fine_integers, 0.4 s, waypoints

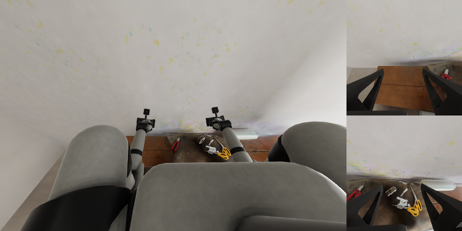R 598 -269 372, 75 -10 -65, 3 -98 18, 89. L 591 284 369, 74 15 -65, 2 -98 -20, 89. Base. Camera 64 60 988, 69 0 -72, -1 -100 -1
59789,-26938,37189,27214,1448,12277,8911,59135,28438,36893,-26906,1012,-11978,8915,0,0,0

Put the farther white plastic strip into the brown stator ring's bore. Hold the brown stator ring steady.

59789,-26938,37189,27214,1448,12277,8911,59163,28445,36909,-26906,1015,-11979,8914,1679,1068,0
